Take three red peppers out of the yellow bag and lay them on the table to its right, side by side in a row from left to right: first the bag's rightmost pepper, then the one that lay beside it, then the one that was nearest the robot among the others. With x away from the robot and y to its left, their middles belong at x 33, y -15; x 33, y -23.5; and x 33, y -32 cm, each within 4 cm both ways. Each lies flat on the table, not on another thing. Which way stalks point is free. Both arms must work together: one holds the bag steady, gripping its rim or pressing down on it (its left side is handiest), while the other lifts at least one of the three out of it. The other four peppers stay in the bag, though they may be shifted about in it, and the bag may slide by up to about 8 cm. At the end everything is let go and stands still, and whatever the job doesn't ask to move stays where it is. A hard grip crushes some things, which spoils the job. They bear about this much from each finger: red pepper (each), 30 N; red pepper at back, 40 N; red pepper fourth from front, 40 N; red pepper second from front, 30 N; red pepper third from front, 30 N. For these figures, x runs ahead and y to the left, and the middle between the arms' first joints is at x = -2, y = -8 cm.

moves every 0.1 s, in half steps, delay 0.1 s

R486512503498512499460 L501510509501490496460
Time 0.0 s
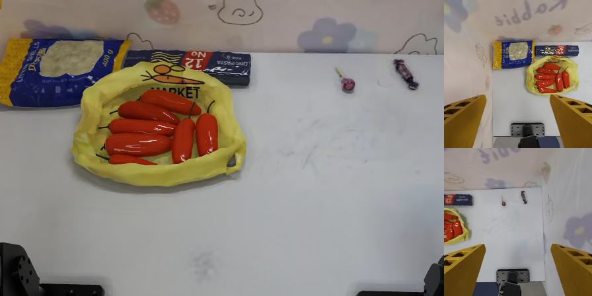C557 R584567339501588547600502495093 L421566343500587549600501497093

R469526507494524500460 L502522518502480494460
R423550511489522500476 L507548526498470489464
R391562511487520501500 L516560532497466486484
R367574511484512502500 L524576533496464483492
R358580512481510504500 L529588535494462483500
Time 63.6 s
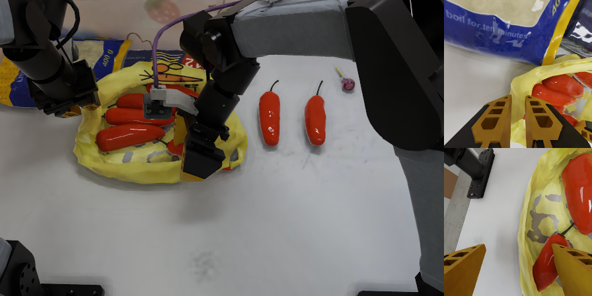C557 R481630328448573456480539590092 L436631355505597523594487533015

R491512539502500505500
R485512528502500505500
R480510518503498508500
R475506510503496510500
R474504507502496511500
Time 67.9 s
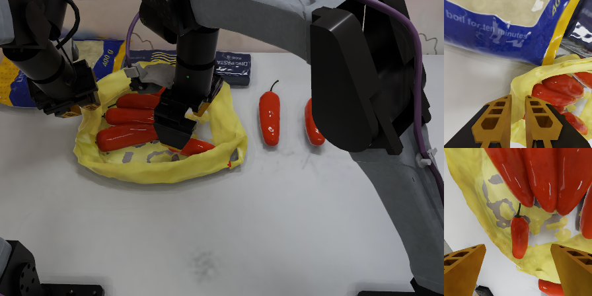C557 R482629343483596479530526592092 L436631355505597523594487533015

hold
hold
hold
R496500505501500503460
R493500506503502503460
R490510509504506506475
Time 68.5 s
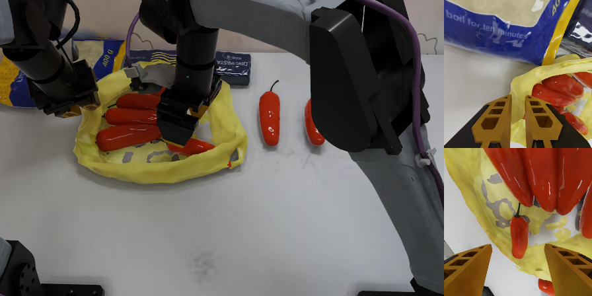C557 R482630343483596479530526592063 L436631355505597523594487533015

R487518510504508506494
R488528508504508506500
R490530505504506506500
R489532500504504506500
R487530499504502506500
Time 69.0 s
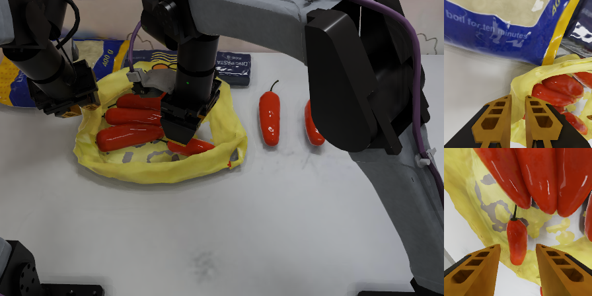C557 R482634343482596479534526591048 L436631355505597523594487533015

R487526501504502506500
R485524501504500506500
R490524494503498503500
R492528486499498502500
R494522489
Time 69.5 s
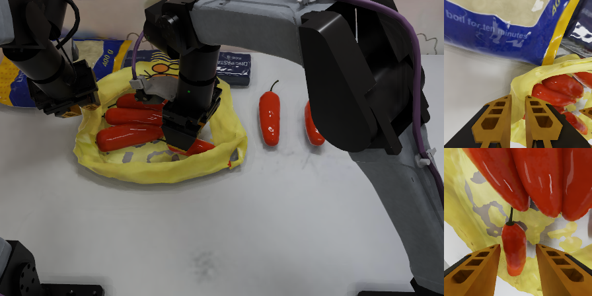C557 R482638343482596480535525590048 L436631355505597523594487533015

R490516492
R490512494
R491512495
R491512495
R492512493
R492510493
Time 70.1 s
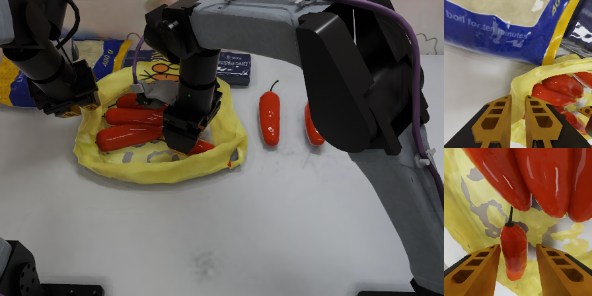C557 R482639342482596480535526590048 L436631355505597523594487533015

R493506495
R494500500
hold
hold
hold
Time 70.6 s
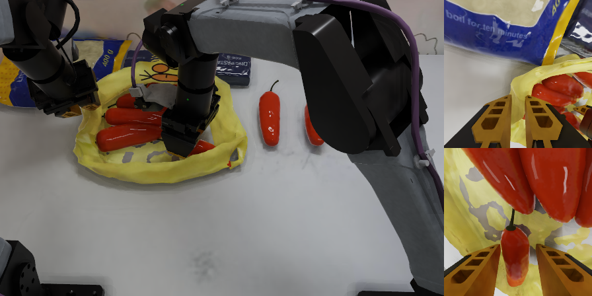C557 R481640342482596480534525590048 L436631355505597523594487533015

hold
R499500497500500500495
R498502499500500500495
R499502497500500500495
R501502496500500500495
R501502496498500499495
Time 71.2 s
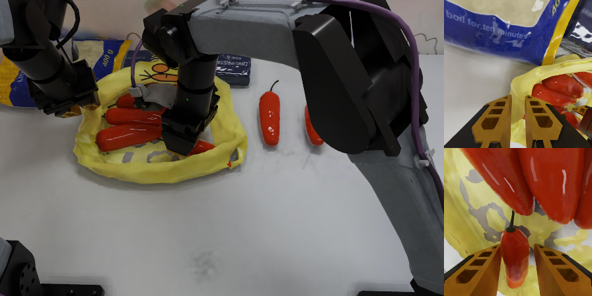C557 R481641342481596481534525591041 L436631355505597523594487533015

R501502496498500499495
R501500496498500499495
R503502497498500499495
R506502496499498497495
R509500493497496497495
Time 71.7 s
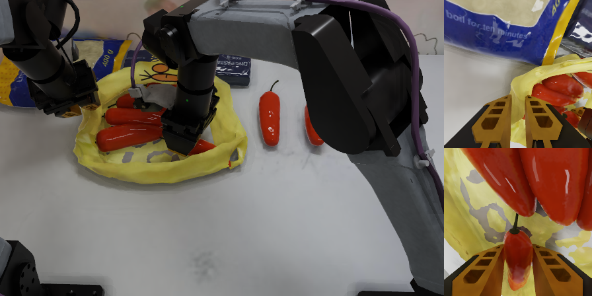C557 R481641341481596480534526590032 L436631355505597523594487533015

R508496490498488495495
R507490488498482495495
R504490489498476495495
R501490492497474497495
R500488494497474497495
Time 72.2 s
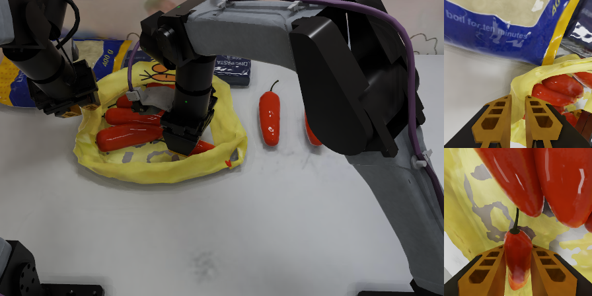C557 R480641340482596478529526592026 L436631355505597523594487533015

R500488494499474497495
R498486493499472497508
R498484493499470497500
R500482494497470497500
R503480493498468495500
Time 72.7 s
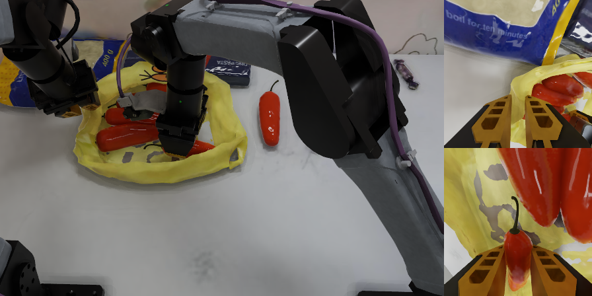C557 R478640339485596475516527595026 L436631355505597523594487533015

R503480493498468495500
R504480491498468495500
R500480496501470498500
R496478500504470500500
R494454510509480505500
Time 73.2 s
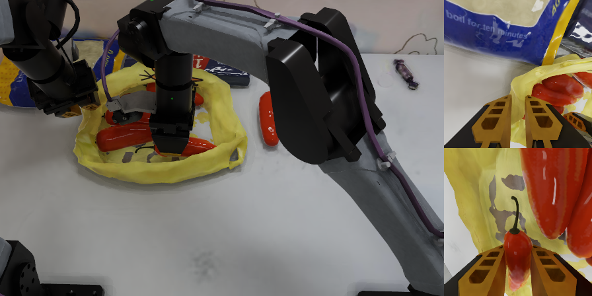C557 R475638339488595473500527596026 L436631355505597523594487533015

R494434517513488511500
R506398524516498515500
R512362530519504518500
R549338545516532515500
R587328557512560513500
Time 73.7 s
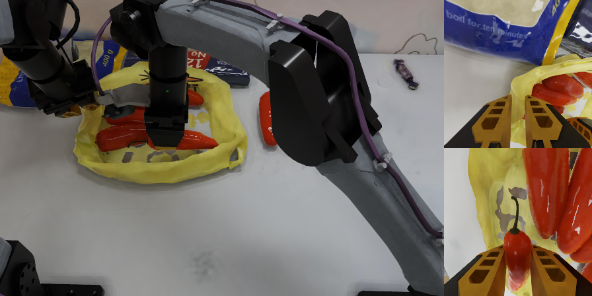C557 R473632340485596476495524597026 L436631355505597523594487533015

R643366564502590501500
R674414567490606492500
R677454570491610495500
R670472572498608499500
R673466562507608503500
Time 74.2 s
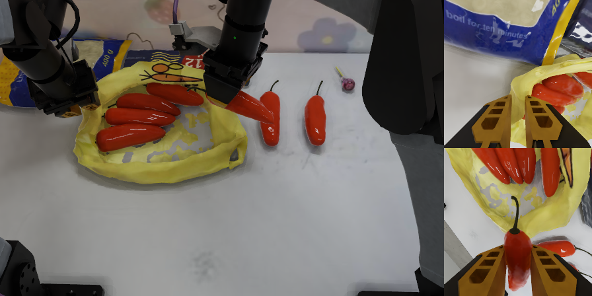C557 R503618350479596481549527583026 L436631355505597523594487533015

R673454562515606506500
R677448564519606505500
R678452567520604503500
R675470570523596502500
R671484573526588499500
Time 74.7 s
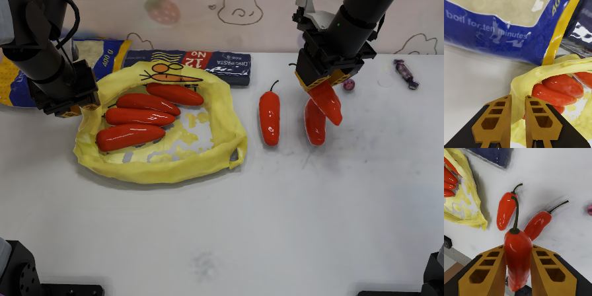C557 R540617358472596497591527532026 L436631355505597523594487533015

R634520563529560498500
R599548555529536496500
R562566535524514494500
R539568526519504495500
R528554522513502494500
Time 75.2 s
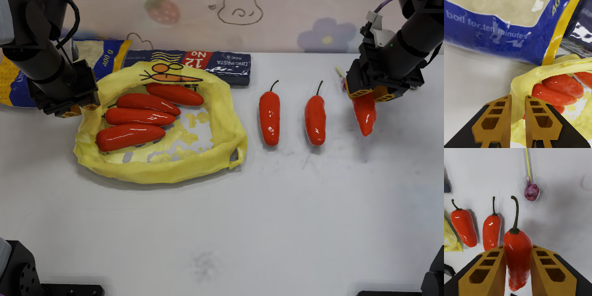C557 R560630361473596508596527502026 L436631355505597523594487533015

R528546517508502495500
R524536511505502493500
R522528504502502494500
R521516508504502495500
R522506511505502493500
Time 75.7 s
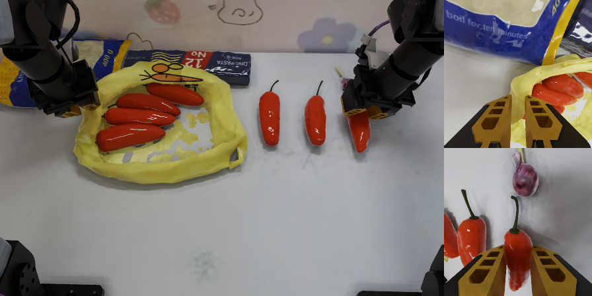C557 R561640359473596507596528500026 L436631355505597523594487533015

R522498515507500494500
R522496515507502494500
R522496515507502494500
R521496512507500494500
R519496512505500493500
